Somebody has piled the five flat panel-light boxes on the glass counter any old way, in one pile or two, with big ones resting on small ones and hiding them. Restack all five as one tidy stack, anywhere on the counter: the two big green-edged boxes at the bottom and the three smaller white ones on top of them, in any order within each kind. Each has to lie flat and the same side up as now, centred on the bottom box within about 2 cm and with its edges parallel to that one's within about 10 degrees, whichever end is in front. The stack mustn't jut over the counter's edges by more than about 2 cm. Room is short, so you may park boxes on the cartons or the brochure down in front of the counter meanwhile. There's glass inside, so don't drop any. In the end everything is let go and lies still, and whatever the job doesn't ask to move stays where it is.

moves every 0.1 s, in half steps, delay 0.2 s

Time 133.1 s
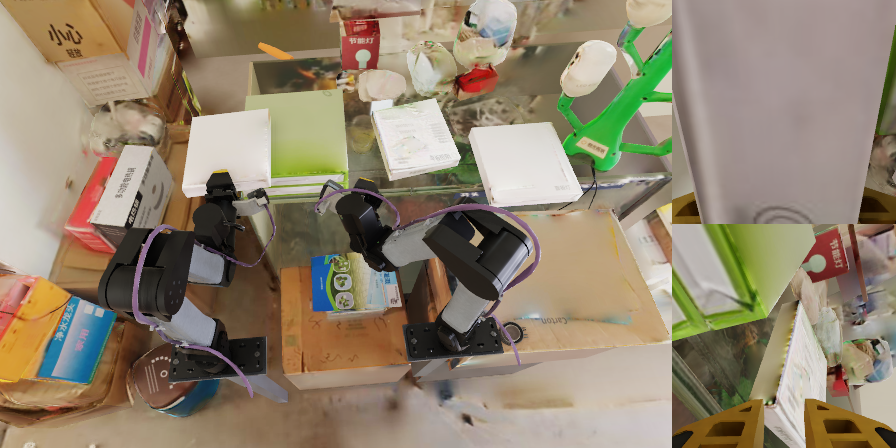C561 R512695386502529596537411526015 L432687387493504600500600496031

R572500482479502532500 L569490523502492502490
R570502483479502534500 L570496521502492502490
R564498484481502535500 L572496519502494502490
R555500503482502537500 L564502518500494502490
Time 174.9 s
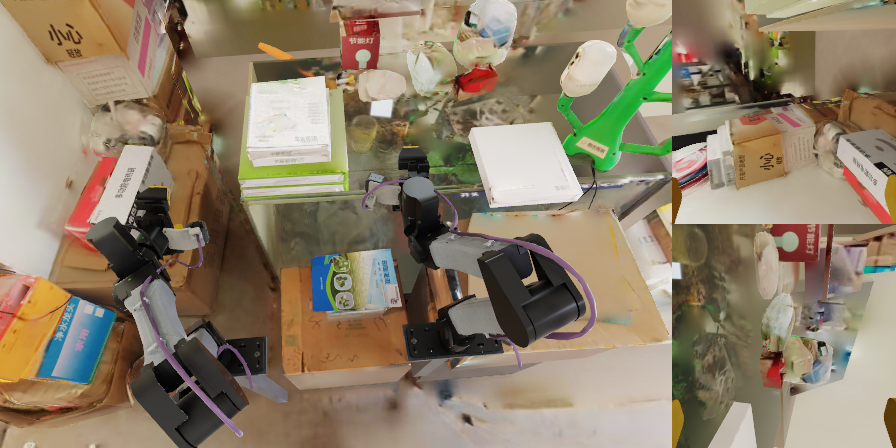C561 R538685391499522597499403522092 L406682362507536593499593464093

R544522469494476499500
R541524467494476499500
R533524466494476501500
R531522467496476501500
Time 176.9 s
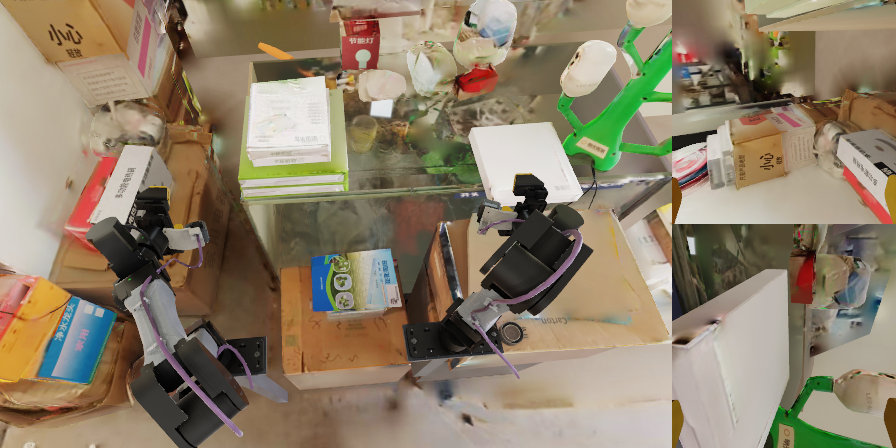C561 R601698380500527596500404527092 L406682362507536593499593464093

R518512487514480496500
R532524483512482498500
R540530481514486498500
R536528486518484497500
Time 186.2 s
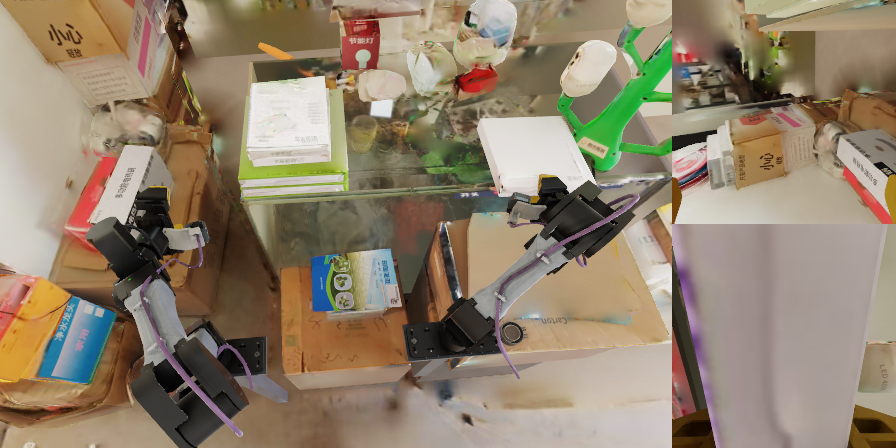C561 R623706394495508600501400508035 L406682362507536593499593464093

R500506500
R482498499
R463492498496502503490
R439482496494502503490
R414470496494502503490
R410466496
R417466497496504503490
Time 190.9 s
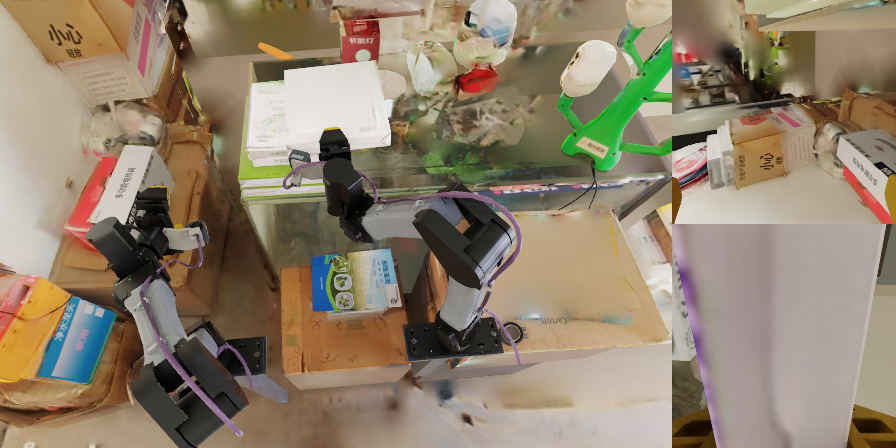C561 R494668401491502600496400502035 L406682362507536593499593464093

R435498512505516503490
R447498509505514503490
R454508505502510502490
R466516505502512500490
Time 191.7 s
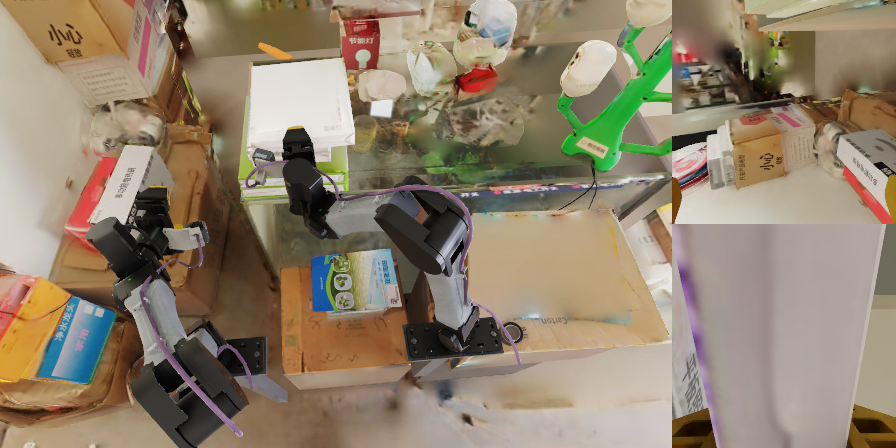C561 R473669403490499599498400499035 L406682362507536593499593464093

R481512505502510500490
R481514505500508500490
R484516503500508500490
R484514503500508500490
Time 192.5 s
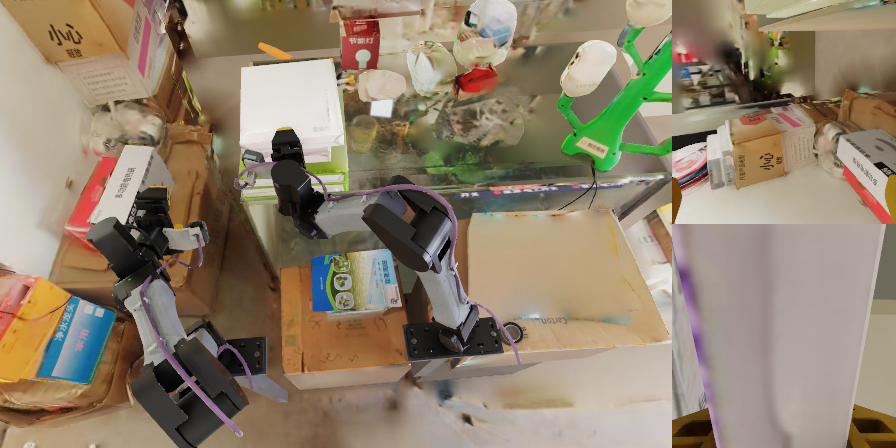C561 R468670403489498599498400498035 L406682362507536593499593464093

R500512502500510500490
R501512504500510500490
R501512504500510500490
R501512504500510500490
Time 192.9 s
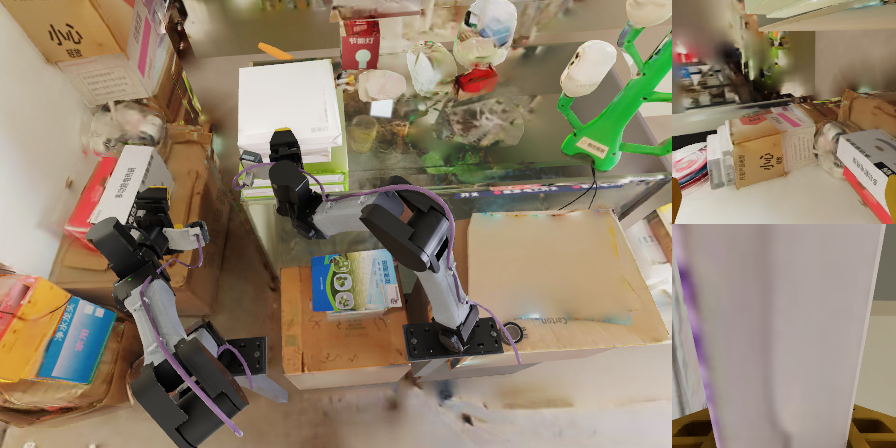C561 R467670403489498599498400498035 L406682362507536593499593464093

R502510502500508500490
R502506500
hold
R502494500
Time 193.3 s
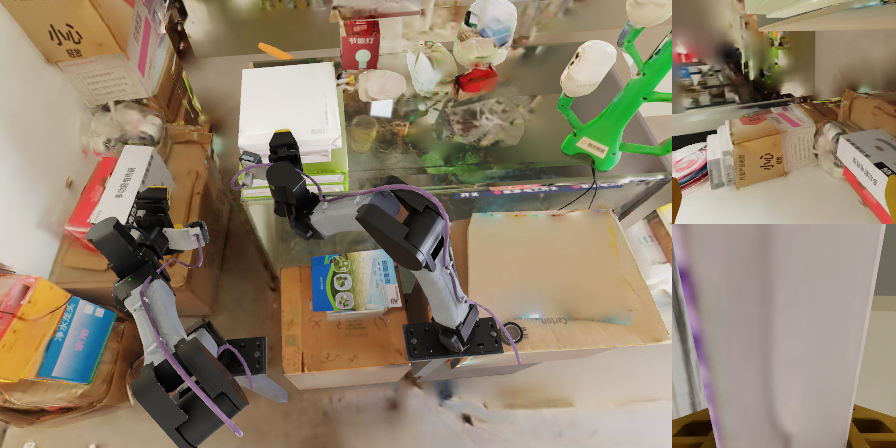C561 R467672403492499600498400499035 L406682362507536593499593464093

R500494500
R500496500
hold
hold
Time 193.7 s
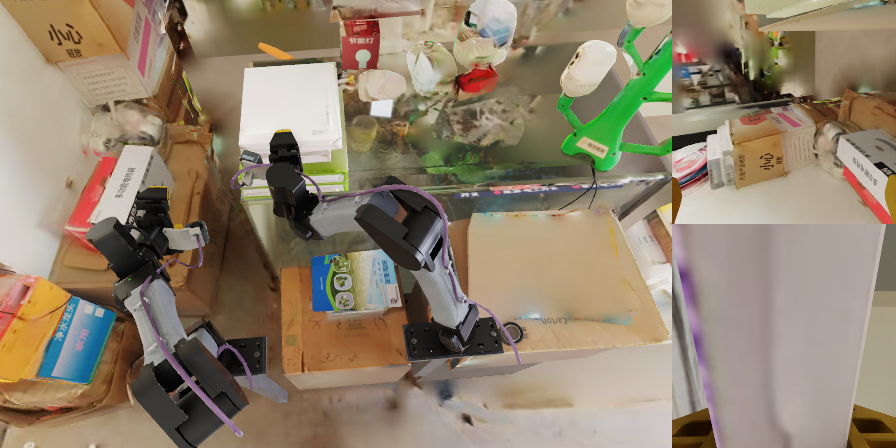C561 R467671403494498600498400498035 L406682362507536593499593464093

hold
R492502499500502498490
R486502498500504500490
R485516496498504500490
R489530496494500499490
R496536499494500499490
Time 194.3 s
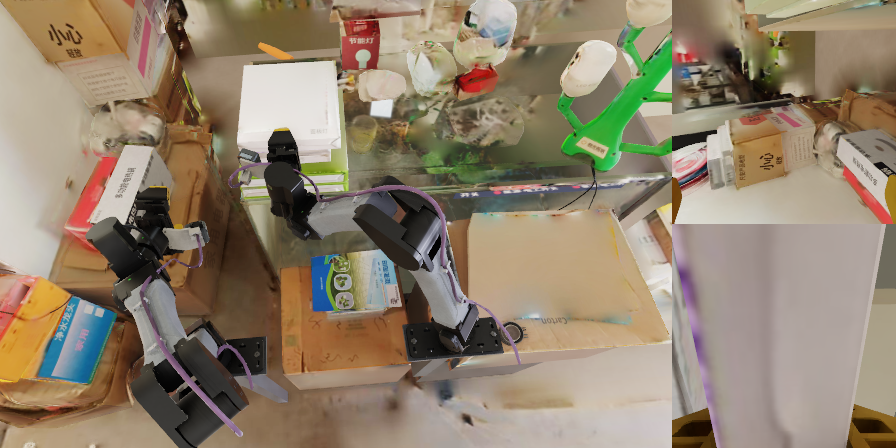C561 R466670403495497600500400497035 L406682362507536593499593464093

R502540502493500497490
R502540502492500499490
R504540501492500499490
R504540501492500499490
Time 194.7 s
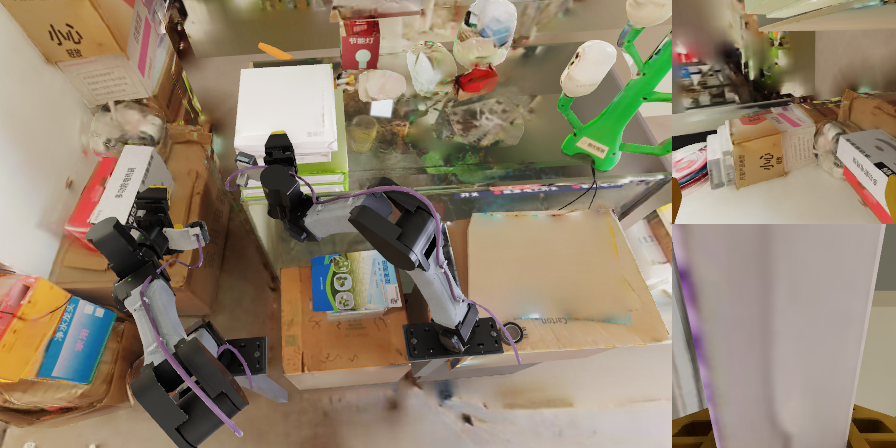C561 R464673403494498600499400498035 L406682362507536593499593464093

R506542501491502497490
R506538499493500495525
R506532499493500495525
R506528499493502495540
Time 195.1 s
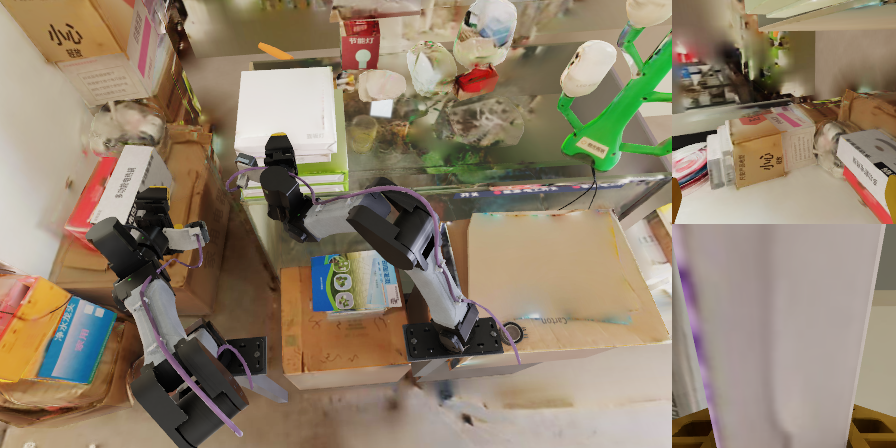C561 R464674403494498600500400498035 L406682362507536593499593464093

R506534499491502491523
R506536501490500489525
R506538501488500488514
R506544501488500486506
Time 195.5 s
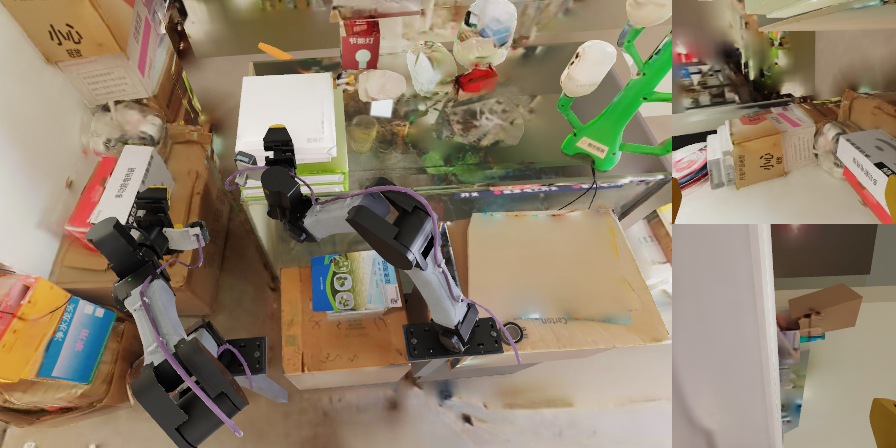C561 R464672403494496600504400496082 L406682362507536593499593464093

R506548501485500482500
R506548501485500482500
R508550501485502482500
R508550501485502482500
R506548501485500482500
R506548501485500482500
R506548499485500482500
R506546499485500482500
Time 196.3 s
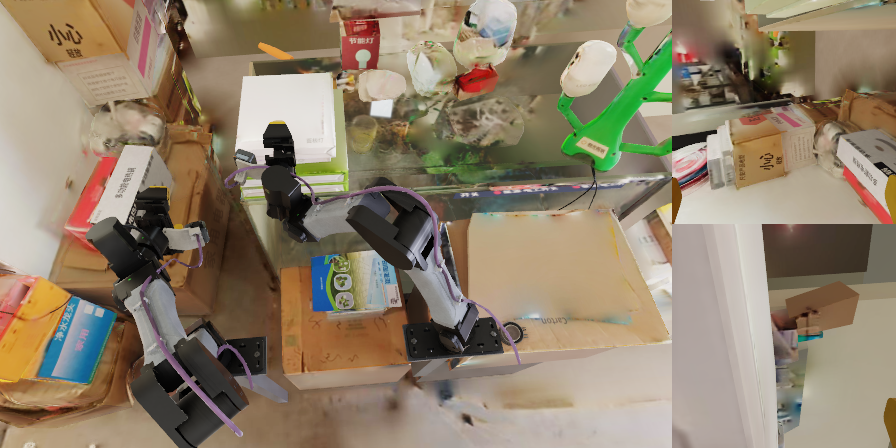C561 R464671403495495600506400495092 L406682362507536593499593464093

R506544497487500482500
R506540497489500483500
R504532497492500485500
R502520500494500489500
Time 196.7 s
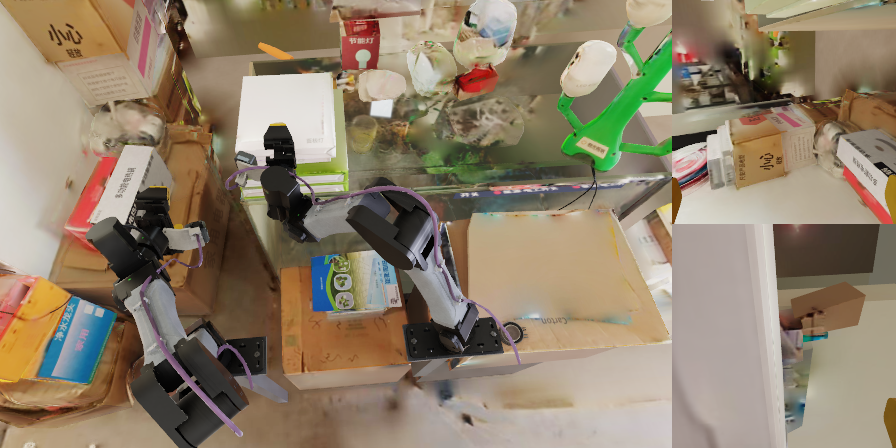C561 R464674403495498600504400498092 L406682362507536593499593464093

R500510500497500494500
R500504500
hold
hold
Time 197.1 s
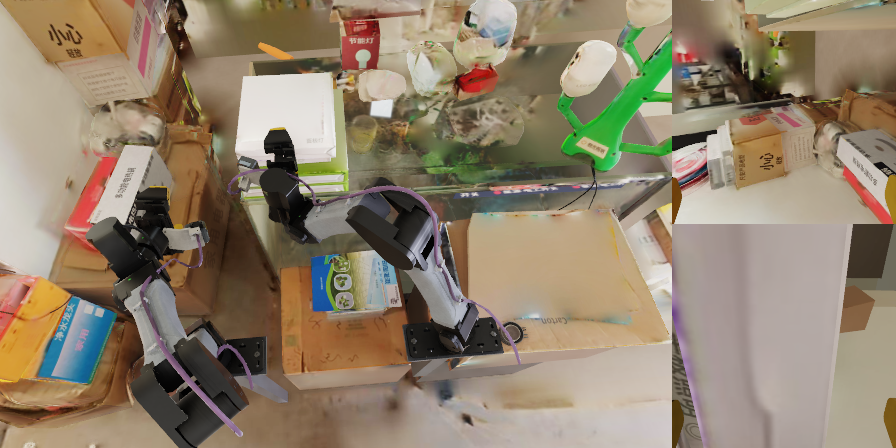C561 R465677403495501600499400501092 L406682362507536593499593464093

hold
R504498477500502502500
R511498454502504502500
R510500436500504502500
R500498423501502504500
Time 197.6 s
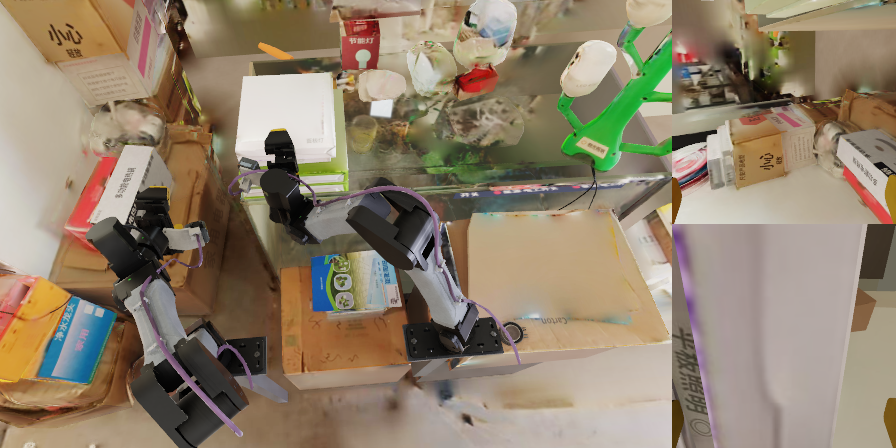C561 R466678402495502600497400502092 L406682362507536593499593464093

R498494448499500504460
R500494476495502505460
R506494497493504505460
R506498501488504504461
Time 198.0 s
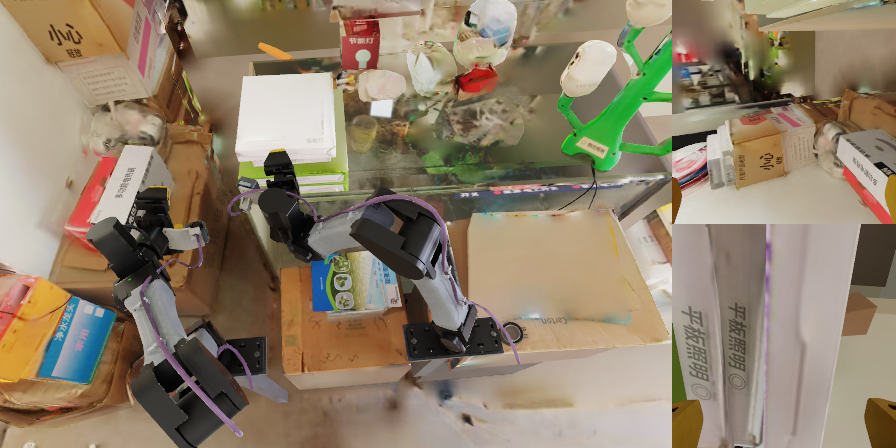C561 R465679391492504600494400504063 L406682362507536593499593464093

R505496503490504504471
R503490506490504504490
R497484521495502505500
R494480535499500506500
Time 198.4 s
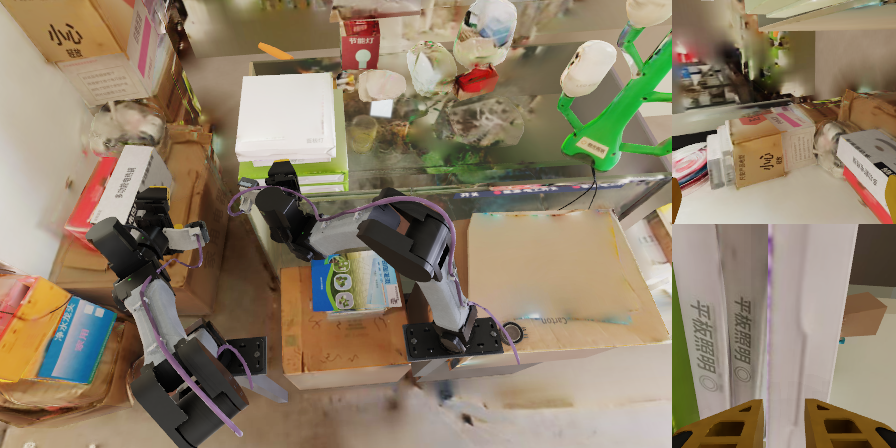C561 R466680390493509599494401509015 L406682362507536593499593464093

R493478546501500508500
R491484546501500508500
R486492539
R484500529
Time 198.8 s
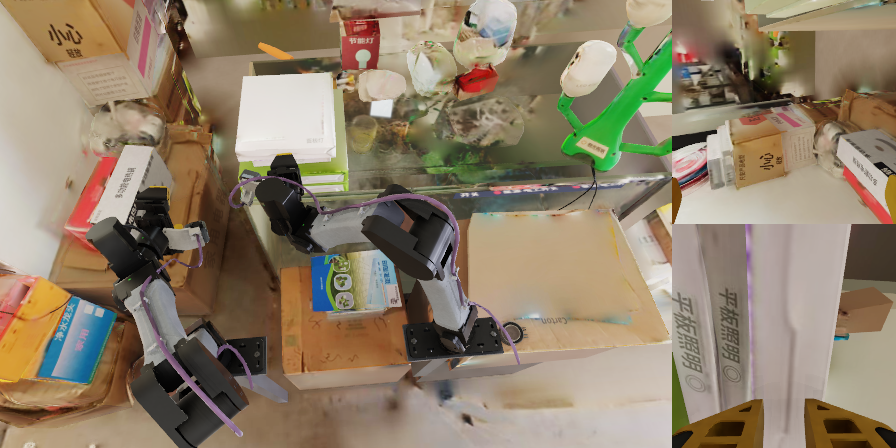C561 R468678394495510599495401510015 L406682362507536593499593464093

R487504530
R489506532
R492508536
R492510538500502502500
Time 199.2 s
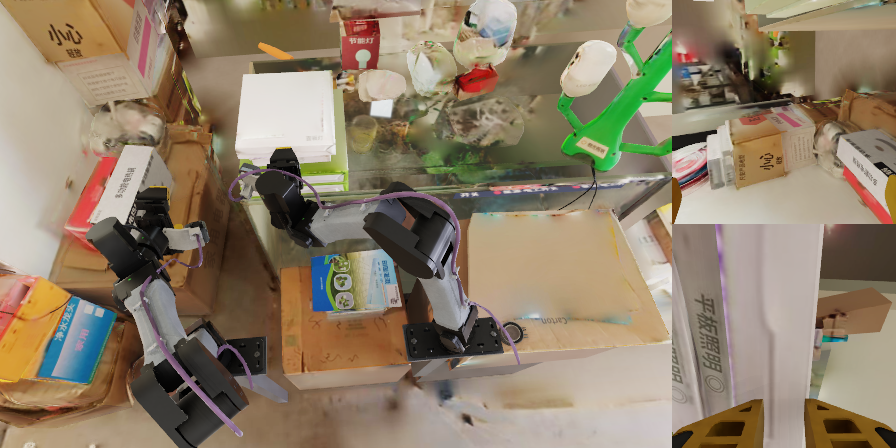C561 R467676396494510599497401510015 L406682362507536593499593464093

R492514538
R492516536
R491518530
R490518524
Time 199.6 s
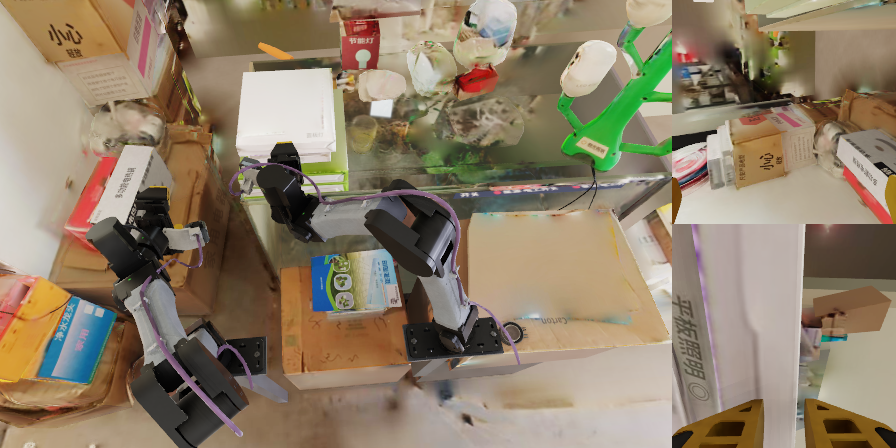C561 R467675399494510599498400510015 L406682362507536593499593464093

R489520522
R489520522
R491520518
R495516509
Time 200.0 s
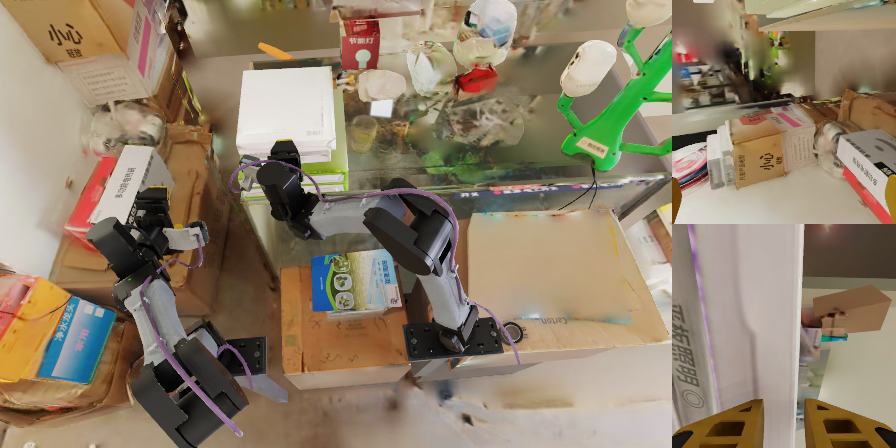C561 R467675401495510599498400510015 L406682362507536593499593464093

R496512503
R498512500
R498512500
R498510500
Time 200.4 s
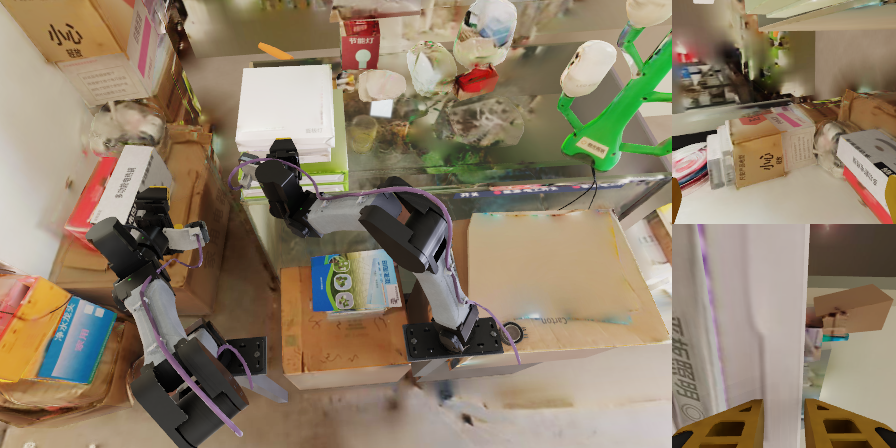C561 R466675402495509599499400509015 L406682362507536593499593464093

R498510500
R498510500
R498510500
R500510500
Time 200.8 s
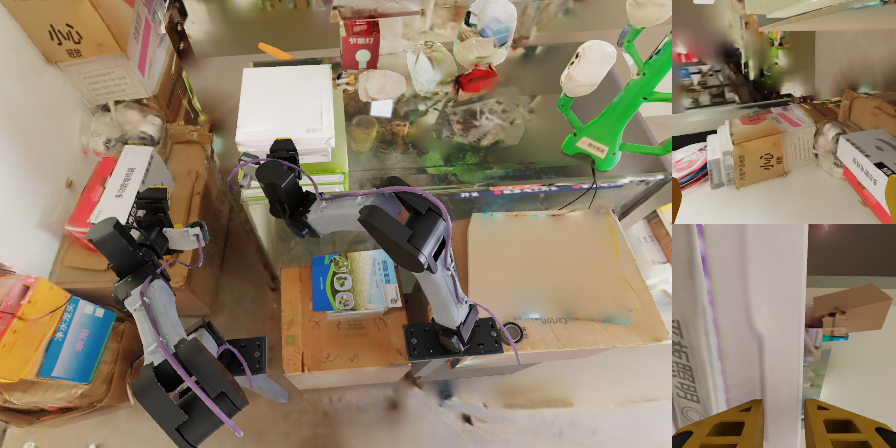C561 R466676403495509599499400509015 L406682362507536593499593464093

R500510498
R500508498
R500508498
R500508498
R500508498
R500508498
R500508498
R500508498
R500508498
R507504470493502495500
R515498441489506492500
R516498439489506492500
R522480422489508494500
R523428415497510509500
R525396429505514519500
R527378427510514525540
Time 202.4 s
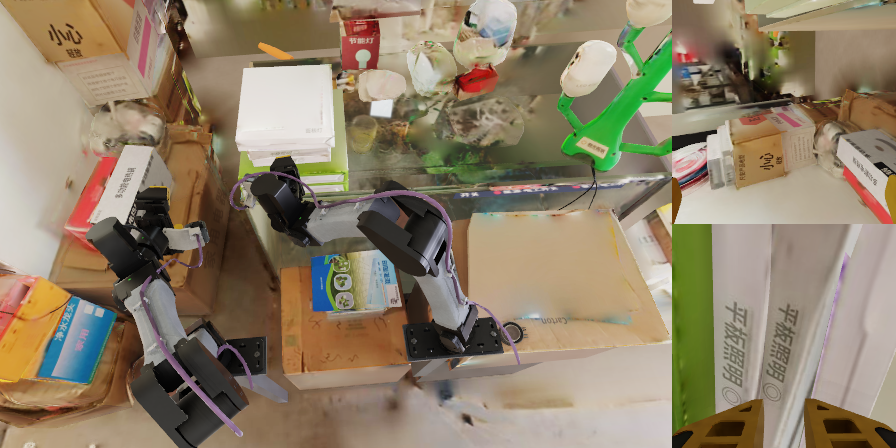C561 R466686396494521598485403520015 L406682362507536593499593464093

R531388430510516523540
R534404432507516519540
R526392421508512523539
R519376414511510529529
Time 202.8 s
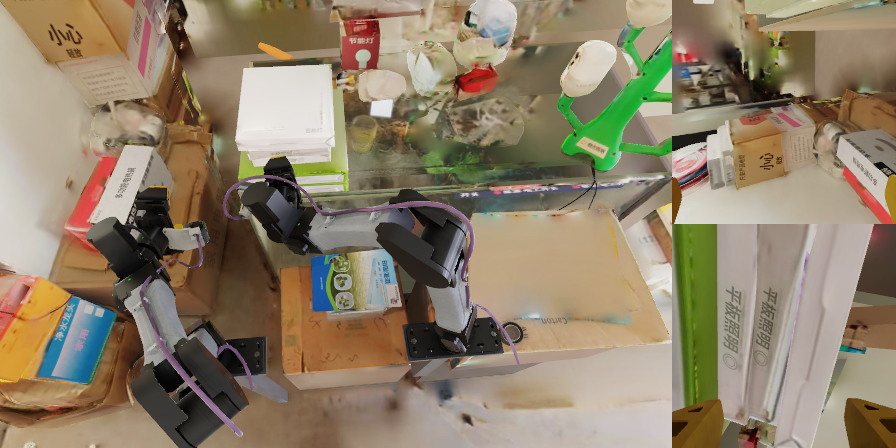C561 R466679385494525597484404524059 L406682362507536593499593464093

R518382434513510530510
R520392460515512530500
R524404486515516528500
R523410494514516526500
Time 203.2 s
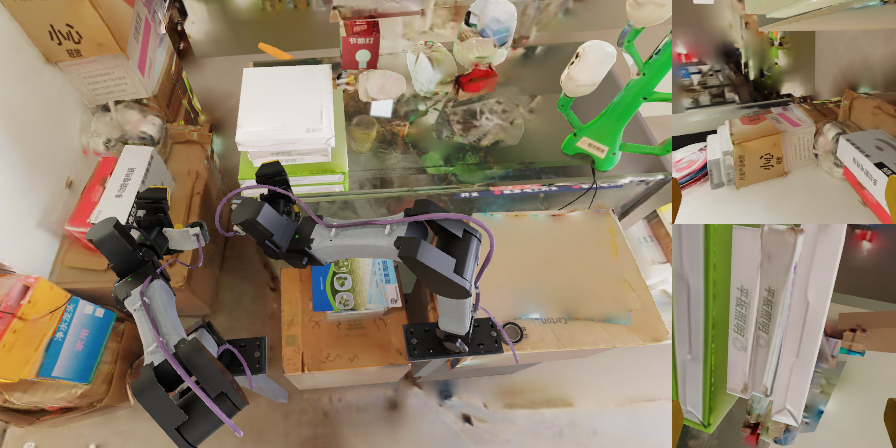C561 R465675374491527596484405526092 L406682362507536593499593464093

R522408497517514528500
R520406497517514530500
R518410497517512528500
R512424498514510524500
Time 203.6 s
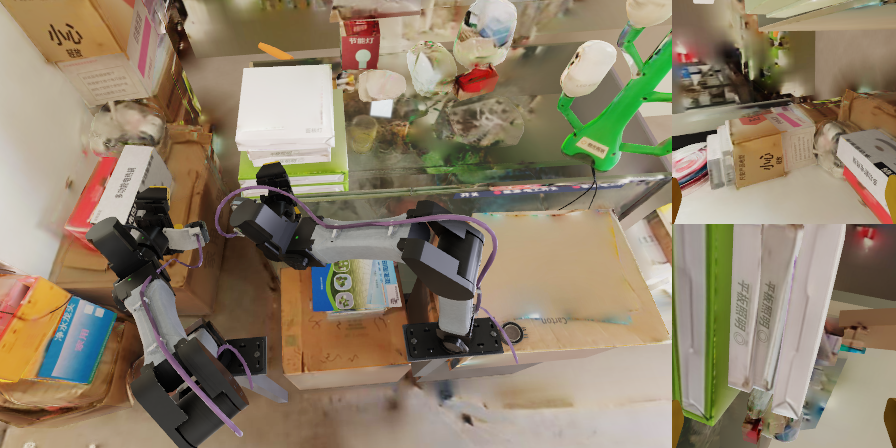C561 R467674373493527596485405526092 L406682362507536593499593464093

R506452499509506517500
R500482498506504509500
R497504496
R495508497
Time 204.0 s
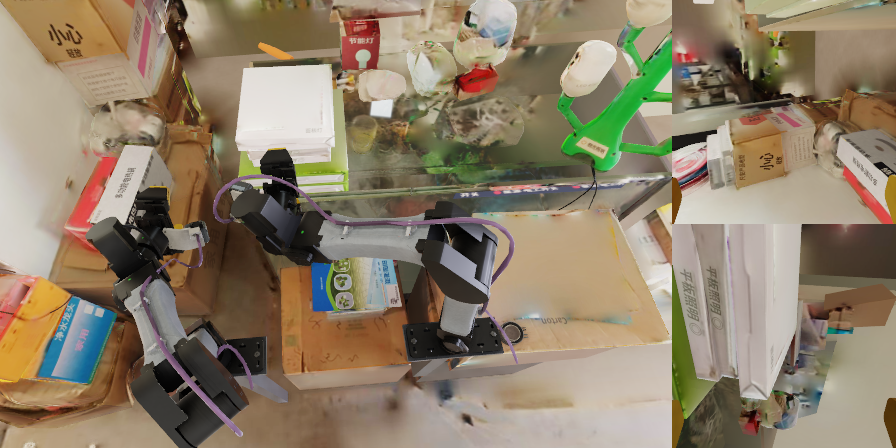C561 R469663374495520598496402520092 L406682362507536593499593464093

R496512499
R498514500
R498514500
R498514500
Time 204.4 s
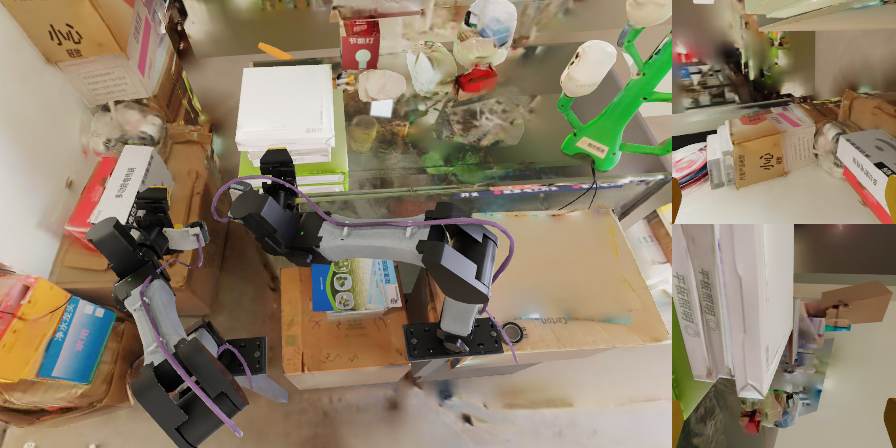C561 R469662373495519598499402519092 L406682362507536593499593464093

R498514500
R498514500
R498514500
R498514500
R498514500
R498514500
R498514500
R498510500
R500504500
hold
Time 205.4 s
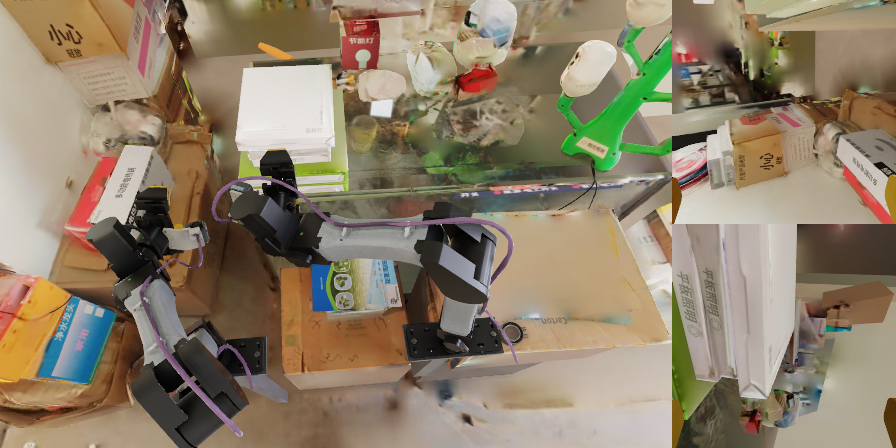C561 R469662373496519598498402519092 L406682362507536593499593464093

hold
hold
hold
hold
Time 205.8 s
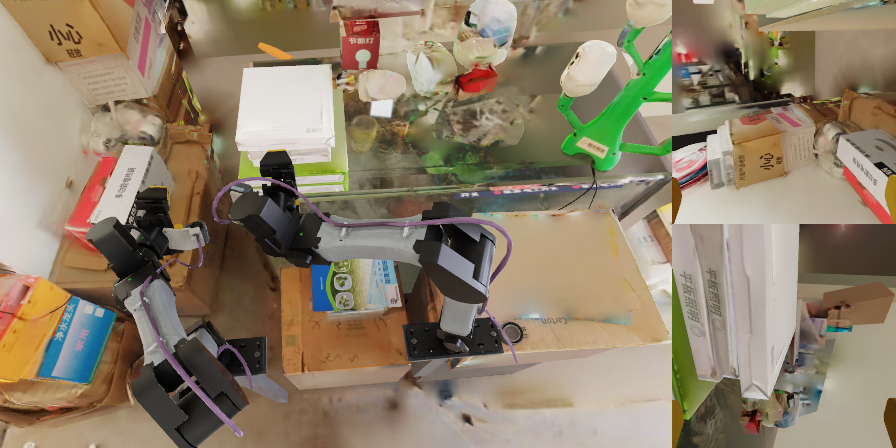C561 R468663373496519598498402519092 L406682362507536593499593464093

done
